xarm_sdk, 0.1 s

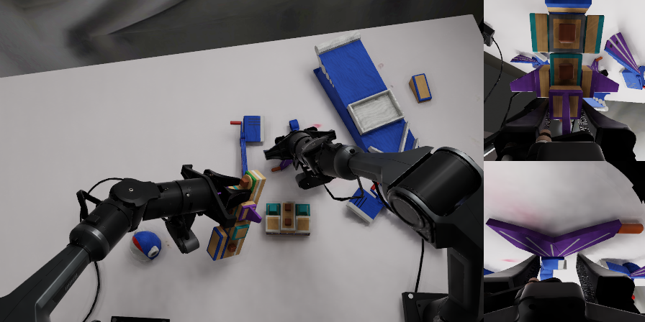R 419 -73 16, 60 14 -79, -20 98 1, 48. L 245 53 180, 24 -76 -60, 79 51 -33, 31. Camera -4 -1 843, 42 6 -91, -8 -99 -10
right.set_servo_cartesian([419.0, -73.2, 16.1, 179.1, 38.0, -168.7])
right.set_gripper_position(411)
left.set_servo_cartesian([245.1, 53.2, 179.7, -150.9, 46.9, 144.8])
left.set_gripper_position(264)

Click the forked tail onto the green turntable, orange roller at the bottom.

right.set_servo_cartesian([419.8, -79.8, 12.4, 180.2, 37.7, -168.7])
right.set_gripper_position(415)
left.set_servo_cartesian([245.1, 53.2, 179.7, -150.9, 46.9, 144.7])
left.set_gripper_position(0)
